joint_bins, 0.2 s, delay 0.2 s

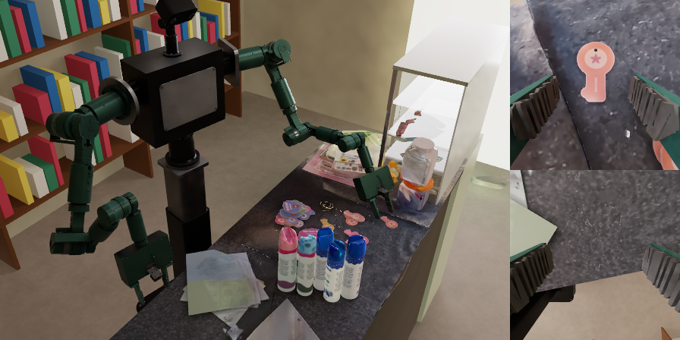R joints -77 61 114 -122 30 129 8, 456 -456 146, 22 -2 -97, 1 -100 2, 80. L joints 59 80 -94 -73 -7 69 0, 622 469 30, 58 -9 -81, -15 -99 0, 64. Torso joints 213. Base. Camera 1412 -946 1281, -60 56 -56, 68 73 0

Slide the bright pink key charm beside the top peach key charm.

128 128 128 128 128 128 128 255 129 127 128 119 127 137 127 255 128 128 128 128
